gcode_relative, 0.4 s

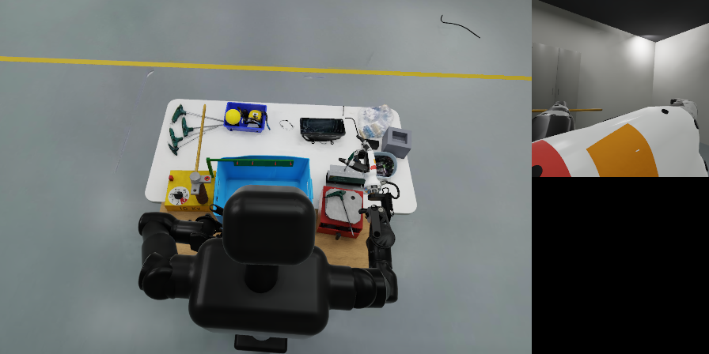R 515 -278 342, 45 77 45, 85 -53 7, 96, tips -41 96 189, -33 208 193, -47 126 145, -65 132 133, -87 137 128. L 282 -92 228, 76 -64 6, -9 -19 -98, 74, tips 34 87 194, 36 190 206, 41 119 149, 61 124 139, 84 127 136. Camera -169 -10 1284, 50 2 -87, 6 -100 2

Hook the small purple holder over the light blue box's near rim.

T2 G91 G1 X0.4 Y-8.7 Z1.1 A1.3 B-2.0 C-0.2 S53.8
